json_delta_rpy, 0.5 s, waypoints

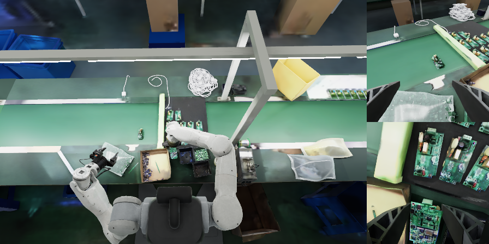R 420 39 76, -4 11 -99, 28 -95 -11, 46. L 356 413 206, 76 -27 -59, -37 -93 -6, 80. Camera -9 -37 1336, 45 0 -89, -1 -100 -1

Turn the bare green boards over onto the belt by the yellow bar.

{"right": {"position": {"x": 10.1, "y": 14.9, "z": 46.7}, "rotation": {"roll": 26.6, "pitch": -7.5, "yaw": 2.0}, "grip": 0.42}, "left": {"position": {"x": 19.4, "y": -59.6, "z": 1.6}, "rotation": {"roll": -11.1, "pitch": 0.4, "yaw": -8.4}}}
